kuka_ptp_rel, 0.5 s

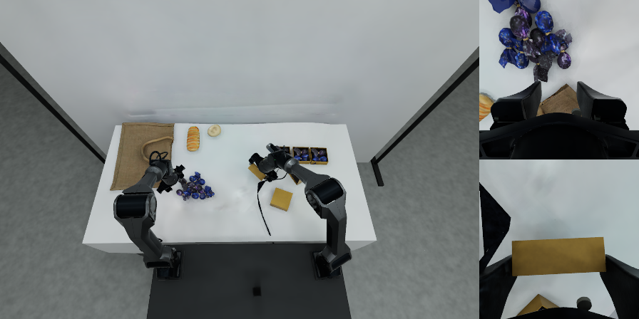R joints 24 119 -80 11 37 63, 392 -60 116, 25 26 -93, 62 69 36, 85. L joints 1 103 -56 4 41 -52, 326 319 115, 13 3 -99, -77 64 -8, 47. Camera -116 29 1141, 48 0 -88, 0 -100 0

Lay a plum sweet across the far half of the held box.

R: PTP_REL {A1 4.03, A2 -2.69, A3 8.58, A4 -8.24, A5 -13.88, A6 -7.97}
R: GRIP(82.7)
L: GRIP(48.5)
